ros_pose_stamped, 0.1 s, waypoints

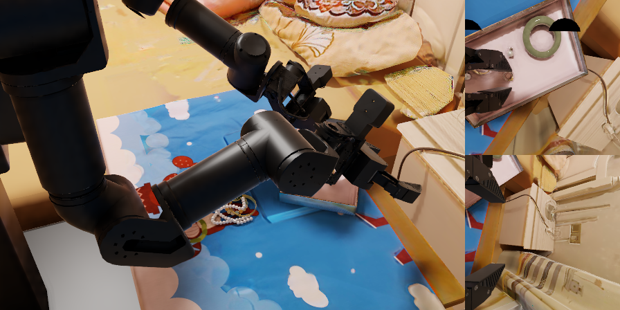R 586 -219 182, 80 16 -57, 18 -98 -2, 108. L 558 -7 44, 37 -15 -92, 45 -84 32, 31. Camera 37 -816 904, 24 70 -67, 94 -33 0
right_pose: {position: {x: 0.5863, y: -0.2186, z: 0.1817}, orientation: {x: -0.884, y: -0.076, z: -0.459, w: 0.049}}
right_gripper: {position: 0.1078}
left_pose: {position: {x: 0.5580, y: -0.0068, z: 0.0436}, orientation: {x: 0.944, y: 0.258, z: 0.162, w: 0.124}}
left_gripper: {position: 0.0311}

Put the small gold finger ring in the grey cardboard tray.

left_pose: {position: {x: 0.5316, y: -0.0120, z: 0.1082}, orientation: {x: 0.944, y: 0.258, z: 0.161, w: 0.127}}
left_gripper: {position: 0.0313}
